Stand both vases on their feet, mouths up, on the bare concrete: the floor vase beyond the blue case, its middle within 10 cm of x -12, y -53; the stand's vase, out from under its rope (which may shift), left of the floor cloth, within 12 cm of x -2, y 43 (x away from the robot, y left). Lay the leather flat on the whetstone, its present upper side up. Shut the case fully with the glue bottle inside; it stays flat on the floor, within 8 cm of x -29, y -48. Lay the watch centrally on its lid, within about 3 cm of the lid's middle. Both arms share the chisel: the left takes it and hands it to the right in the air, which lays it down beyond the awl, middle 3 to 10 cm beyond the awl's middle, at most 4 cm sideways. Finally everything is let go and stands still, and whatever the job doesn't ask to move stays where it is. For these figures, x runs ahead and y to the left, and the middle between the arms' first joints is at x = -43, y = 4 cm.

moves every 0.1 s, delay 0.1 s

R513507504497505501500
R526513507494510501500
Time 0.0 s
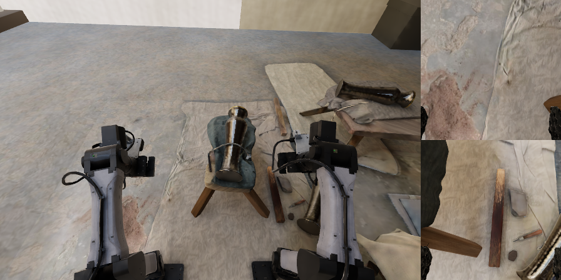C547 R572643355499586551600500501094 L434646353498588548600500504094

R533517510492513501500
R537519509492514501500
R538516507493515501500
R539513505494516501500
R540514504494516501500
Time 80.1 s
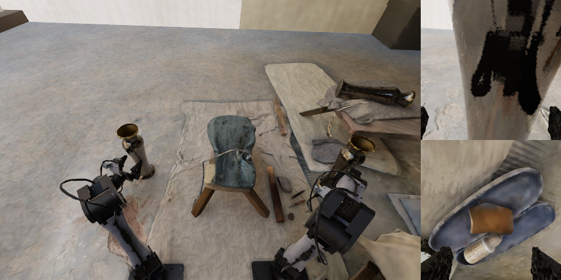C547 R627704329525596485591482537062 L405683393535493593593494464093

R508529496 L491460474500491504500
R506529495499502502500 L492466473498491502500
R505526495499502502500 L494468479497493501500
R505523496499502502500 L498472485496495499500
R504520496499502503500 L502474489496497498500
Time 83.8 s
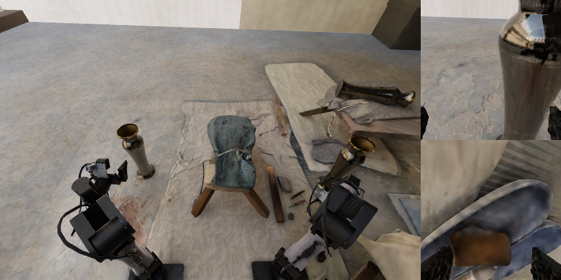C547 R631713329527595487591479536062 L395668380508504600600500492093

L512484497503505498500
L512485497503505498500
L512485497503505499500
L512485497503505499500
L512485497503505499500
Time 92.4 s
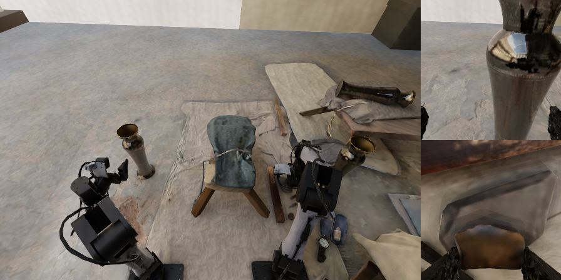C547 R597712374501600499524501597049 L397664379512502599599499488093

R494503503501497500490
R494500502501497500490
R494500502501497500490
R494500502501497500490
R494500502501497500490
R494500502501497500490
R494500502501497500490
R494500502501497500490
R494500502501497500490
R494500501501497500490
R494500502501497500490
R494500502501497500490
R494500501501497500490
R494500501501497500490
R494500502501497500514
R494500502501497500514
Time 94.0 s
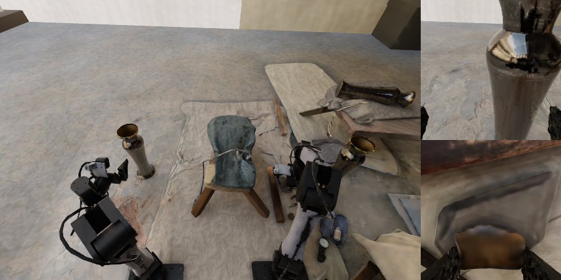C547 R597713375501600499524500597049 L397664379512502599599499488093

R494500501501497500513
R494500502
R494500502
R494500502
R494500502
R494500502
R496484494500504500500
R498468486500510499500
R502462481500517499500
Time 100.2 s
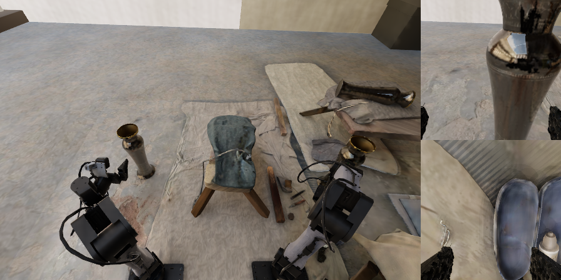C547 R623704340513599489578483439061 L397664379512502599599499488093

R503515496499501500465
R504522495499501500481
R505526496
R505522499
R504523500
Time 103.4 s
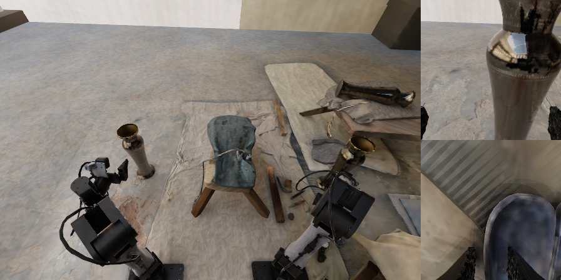C547 R625718337514598489576482437027 L397664379512502599599499488093

R498502500
R498502500
R498502500
R498502500
R498502500
R498502500
R498502500
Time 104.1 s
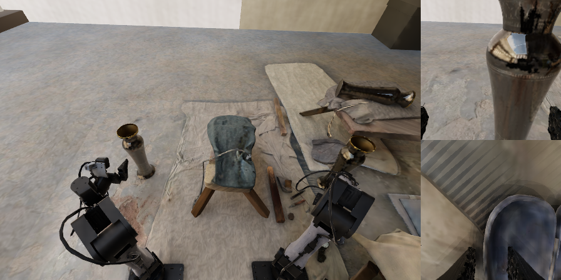C547 R625718337514598489576482437027 L397664379512502599599499488093

R498502500
R498502500
R498501499
R498501499
R499502499
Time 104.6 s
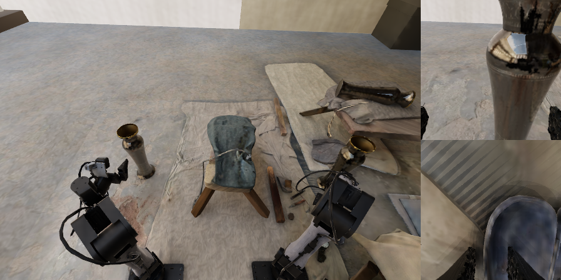C547 R625718337514598489577482439027 L397664379512502599599499488093

R499501499
R499502499
R499502499500501501473
R499502499500501501473
R497503500501501501489
R495506498
R495506498
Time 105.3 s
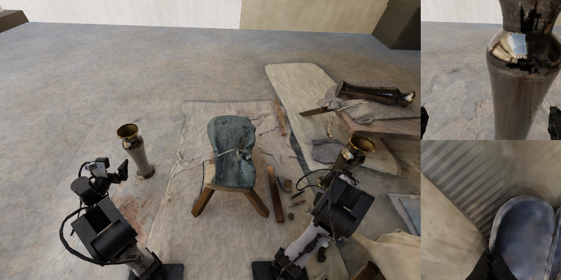C547 R626717338515598488578481440003 L397664379512502599599499488093

R495506498
R495507498
R495506498
R495506498
R495506498
R494496501505502508498
R493485505510502514498
R493480507514504519498
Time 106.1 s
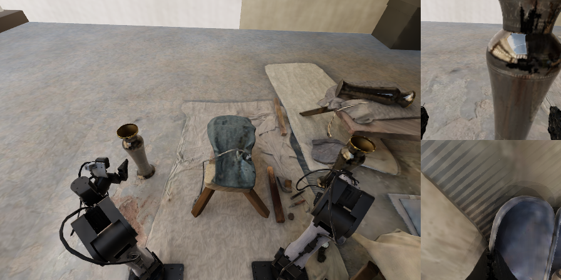C547 R626716338513599489577483439003 L397664379512502599599499488093

R493478508516504521498
R493480510517504521498
R493481510518503521498
R492482511519503521498
R492482512520504520498
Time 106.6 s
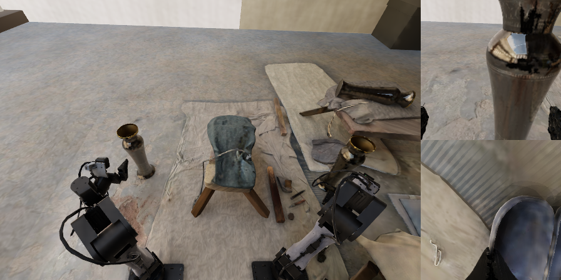C547 R627711339491599507572511432003 L397664379512502599599499488093

R492483512520504520498
R493483513521504520498
R494482513522504520498
R494481513523504519498
R494480513524504518498
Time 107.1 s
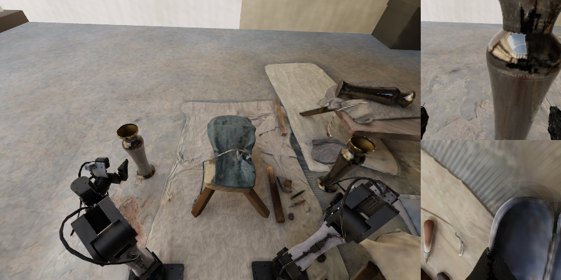C547 R627709340471592528561540432003 L397664379512502599599499488093

R494480514524504518498
R494480514525504518498
R495480514525504518498
R493487516520503514498
R491492517514502509498
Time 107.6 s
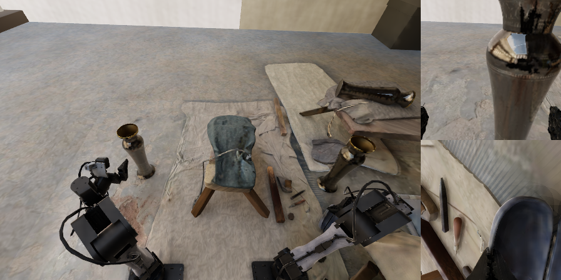C547 R628707341457576549546565439003 L397664379512502599599499488093

R490496517510501505498
R491497514507500503498
R492500513506500503498
R493501513505500502498
R493503513505500502498
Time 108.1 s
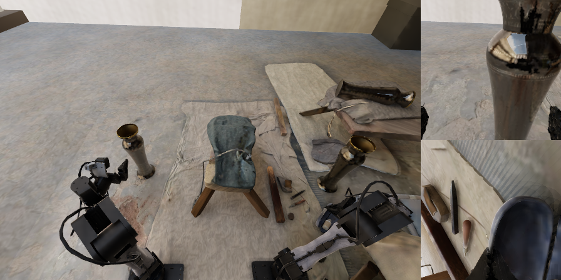C547 R627708342454571554542571443003 L397664379512502599599499488093

R492504514505500502498
R493504514505500502498
R493505514504500502498
R493505513504500502498
R493505513504500502498
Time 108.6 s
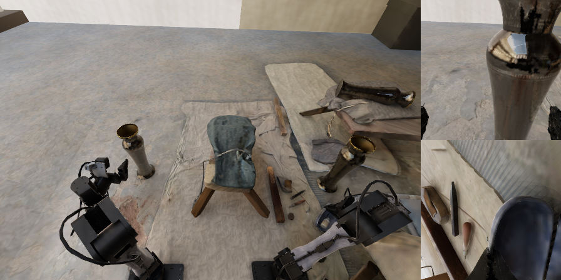C547 R626709343454570555541571443003 L397664379512502599599499488093

R493505513504499502498
R493505512504499501498
R493505512504499501498
R493505512504499501498
R493505512504499501498
R493505512504499501498
R493505512504499501498
R493505512504499501498
R493505512504499501498
R493505512504499501498
R493505512504499501498
R500498502504499501516
R506491492504499501516
R503487495501500495512
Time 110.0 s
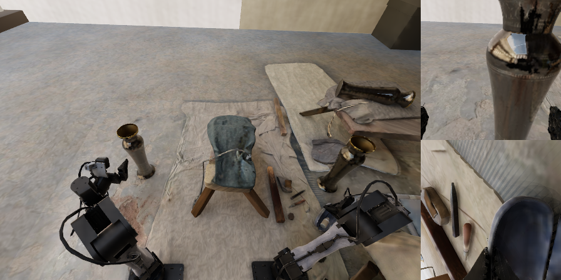C547 R626709343454570555540572443011 L397664379512502599599499488093

R500481499498502490500
R494478506494504483500
R492475511491506477500
R493476518490506474500
R497480519489507473500
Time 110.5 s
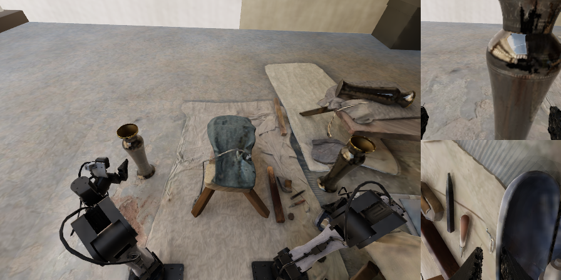C547 R622706342464579550548562438017 L397664379512502599599499488093

R501489516487507475500
R503495513485507477500
R506500511483506477500
R506502509482506477500
R506501508482505477500
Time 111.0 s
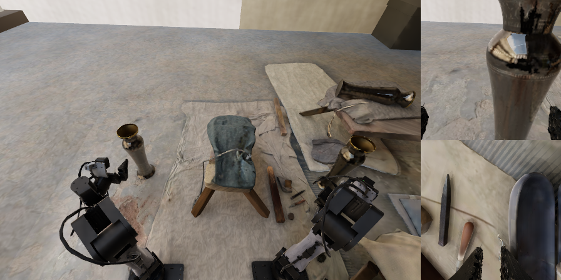C547 R617707347485594532561534428017 L397664379512502599599499488093

R506499508483505476500
R508507505484505477500
R510516502485505477500
R515514496488506481500
R519511493491506485500
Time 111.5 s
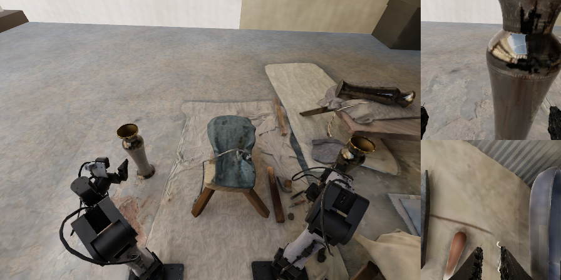C547 R614712348506599509566502425017 L397664379512502599599499488093

R523497491496505489500
R522487489500503491500
R522482486501502493500
R523477484501502494500
R524476481501500493500
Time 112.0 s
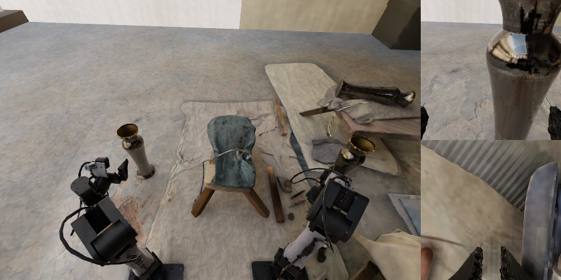C547 R619714344513599502563493423017 L397664379512502599599499488093

R524475479501499493500
R526477477500498492500
R526479475499498493500
R525482474498498493500
R525482474498497493500
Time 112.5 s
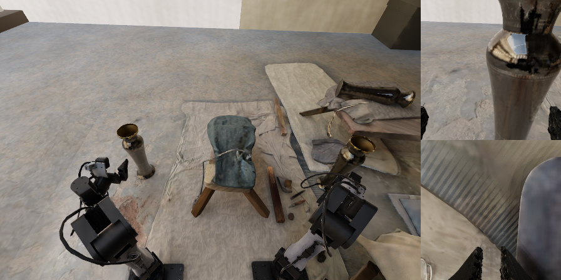C547 R627712335515599500561490421017 L397664379512502599599499488093

R516463480499495493500
R508445485499493494500
R496434483498488496500
R487433478498484497500
R475452468496481501500
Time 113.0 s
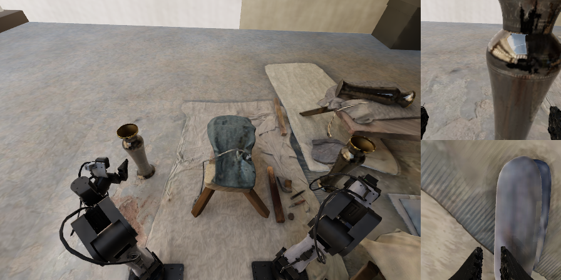C547 R630701328517599499566488426017 L397664379512502599599499488093

R468470463494479504500
R466488466494478505500
R466501470495479505500
R471504476497482504500
R479503483499485502500
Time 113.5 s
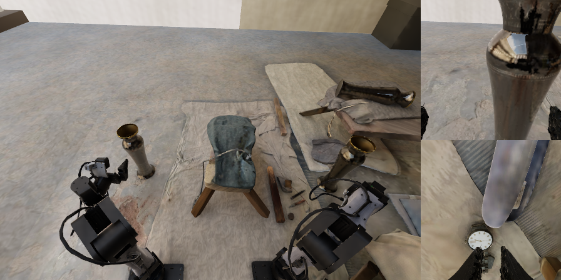C547 R620695315512599495581487443017 L397664379512502599599499488093

R485501489500488500500
R487502492501490500500
R490500494502491499500
R493499496503493498500
R496498497503494498500
